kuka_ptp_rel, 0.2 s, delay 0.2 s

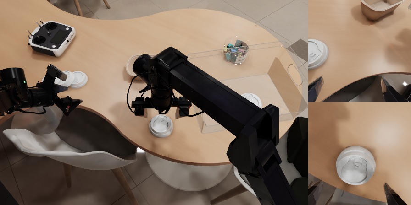R joints 41 138 136 -82 1 40, 374 11 74, 4 3 -100, -1 -100 -3, 87. L joints 15 110 74 -22 45 44, 467 318 72, 54 -56 -63, -67 -73 8, 87. Camera 2 2 699, 56 4 -83, 1 -100 -5

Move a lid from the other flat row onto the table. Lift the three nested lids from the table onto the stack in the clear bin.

R: PTP_REL {A1 0.00, A2 -0.01, A3 0.08, A4 -0.07, A5 0.00, A6 0.00}
R: GRIP(87.8)
L: PTP_REL {A1 3.12, A2 4.83, A3 6.72, A4 -4.15, A5 2.69, A6 2.65}
L: GRIP(87.8)
